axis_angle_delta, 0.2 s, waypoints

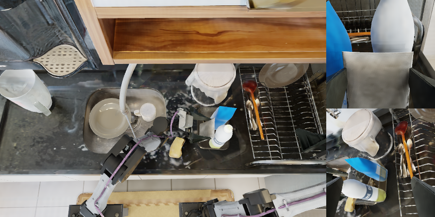R 235 -510 543, 96 14 -25, -1 -85 -53, 87. L 318 -238 338, -12 -97 22, -99 12 -3, 74. Camera 35 -47 1291, 36 -1 -93, -2 -100 0

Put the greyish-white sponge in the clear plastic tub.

right position: 0.0 0.1 0.0; rotation: 0.89 0.21 -0.39 0.2; gripper: 8.7
left position: 0.1 -0.1 -3.7; rotation: 0.60 0.77 0.22 3.0; gripper: 3.2
